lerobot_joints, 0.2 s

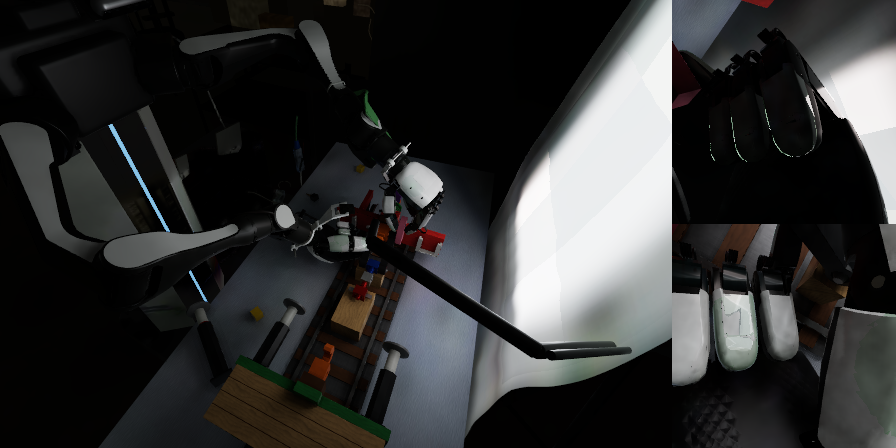R joints -26 -100 69 -50 -37 -159, 462 139 91, 99 -7 -13, 8 -47 88, 33, tips 39 98 68, 40 39 74, 23 74 8, 39 72 -5, 53 72 -17. L joints 15 -60 68 68 23 -22, 523 181 148, 3 -64 -76, 100 5 0, 12, tips 29 -93 71, 31 -53 71, 20 -74 9, 32 -73 -5, 47 -73 -20. Camera 619 -317 679, -32 60 -73, 88 47 0
{"right_j1.pos": -26.1, "right_j2.pos": -100.0, "right_j3.pos": 69.4, "right_j4.pos": -50.2, "right_j5.pos": -37.4, "right_j6.pos": -158.7, "right_grip.pos": 35, "right_thumb_x.pos": 38.9, "right_thumb_y.pos": 97.8, "right_thumb_z.pos": 68.3, "right_index_x.pos": 39.9, "right_index_y.pos": 38.9, "right_index_z.pos": 73.5, "right_middle_x.pos": 23.4, "right_middle_y.pos": 73.7, "right_middle_z.pos": 8.2, "right_ring_x.pos": 38.7, "right_ring_y.pos": 71.8, "right_ring_z.pos": -4.9, "right_little_x.pos": 52.8, "right_little_y.pos": 72.4, "right_little_z.pos": -16.6, "left_j1.pos": 15.0, "left_j2.pos": -60.2, "left_j3.pos": 67.9, "left_j4.pos": 68.2, "left_j5.pos": 23.4, "left_j6.pos": -22.4, "left_grip.pos": 12, "left_thumb_x.pos": 29.0, "left_thumb_y.pos": -92.6, "left_thumb_z.pos": 70.7, "left_index_x.pos": 30.8, "left_index_y.pos": -53.0, "left_index_z.pos": 71.1, "left_middle_x.pos": 19.5, "left_middle_y.pos": -73.9, "left_middle_z.pos": 8.9, "left_ring_x.pos": 32.0, "left_ring_y.pos": -72.9, "left_ring_z.pos": -4.8, "left_little_x.pos": 47.4, "left_little_y.pos": -72.7, "left_little_z.pos": -19.9}

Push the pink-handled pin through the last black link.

{"right_j1.pos": -26.4, "right_j2.pos": -99.6, "right_j3.pos": 68.2, "right_j4.pos": -51.3, "right_j5.pos": -38.0, "right_j6.pos": -157.5, "right_grip.pos": 43, "right_thumb_x.pos": 38.9, "right_thumb_y.pos": 97.5, "right_thumb_z.pos": 68.2, "right_index_x.pos": 39.9, "right_index_y.pos": 39.1, "right_index_z.pos": 73.5, "right_middle_x.pos": 23.3, "right_middle_y.pos": 73.7, "right_middle_z.pos": 8.2, "right_ring_x.pos": 38.6, "right_ring_y.pos": 71.8, "right_ring_z.pos": -5.0, "right_little_x.pos": 52.8, "right_little_y.pos": 72.4, "right_little_z.pos": -16.7, "left_j1.pos": 15.0, "left_j2.pos": -60.2, "left_j3.pos": 67.9, "left_j4.pos": 68.2, "left_j5.pos": 23.4, "left_j6.pos": -22.4, "left_grip.pos": 0, "left_thumb_x.pos": 28.9, "left_thumb_y.pos": -92.6, "left_thumb_z.pos": 70.8, "left_index_x.pos": 30.8, "left_index_y.pos": -53.0, "left_index_z.pos": 71.1, "left_middle_x.pos": 19.5, "left_middle_y.pos": -73.9, "left_middle_z.pos": 8.9, "left_ring_x.pos": 32.1, "left_ring_y.pos": -72.9, "left_ring_z.pos": -4.7, "left_little_x.pos": 47.3, "left_little_y.pos": -72.7, "left_little_z.pos": -19.9}
